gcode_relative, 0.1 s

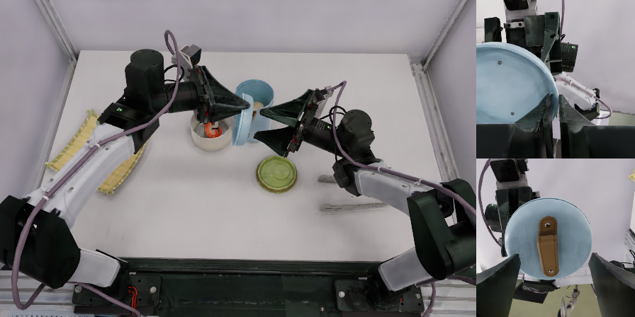R 300 -28 274, 41 91 8, -9 13 -99, 71. L 302 21 343, 35 -92 -18, 2 -18 98, 4. Camera -175 13 945, 50 2 -87, 2 -100 0

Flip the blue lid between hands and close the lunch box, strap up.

T1 G91 G1 X-0.4 Y2.7 Z0.1
T2 G91 G1 X0.0 Y0.0 Z0.0 A0.0 B0.0 C0.0 S0.0
